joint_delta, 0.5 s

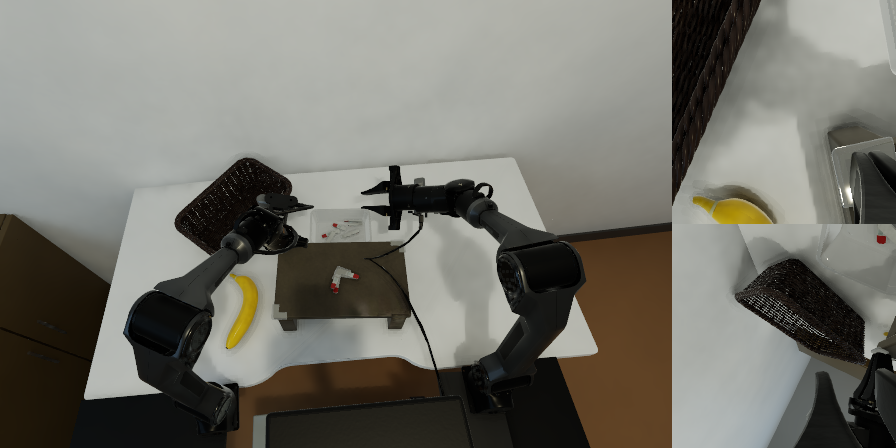R joints 9 100 -62 81 51 33, 399 -76 197, 37 79 -50, -86 8 -50, 29. L joints -31 98 -65 10 44 -19, 340 137 118, 30 -6 -95, -25 -97 -2, 3. Camera -108 25 924, 52 -2 -85, -7 -100 -2

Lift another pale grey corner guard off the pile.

R500500500500500500501 L487479462483563505540
